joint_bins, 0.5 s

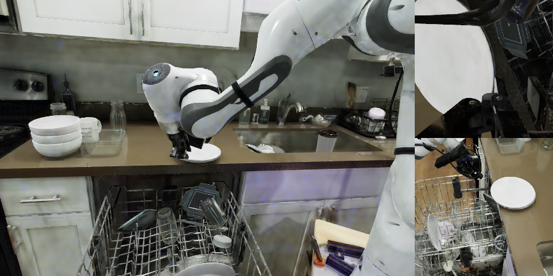R joints -8 10 14 -116 -46 120 24, 595 -81 85, 9 -58 -81, -10 80 -59, 26. Camera 230 548 407, 39 -85 -34, -90 -44 6

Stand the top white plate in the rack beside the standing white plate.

127 136 125 130 121 131 130 74
